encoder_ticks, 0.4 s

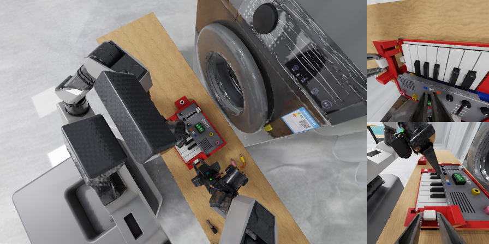R joints 20 107 -28 -27 36 -69, 236 -133 420, 0 71 -71, 100 1 0, 19. L joints -61 119 -49 -31 32 133, 265 -12 432, 50 -30 -81, -1 94 -35, 0. Camera 186 -105 1167, 13 19 -97, 83 -56 0
2273,3265,1730,1746,2458,1262,19,1352,3404,1495,1699,2411,3561,0

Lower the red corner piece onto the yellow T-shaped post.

2269,3275,1732,1737,2461,1261,6,1352,3404,1495,1699,2411,3561,0
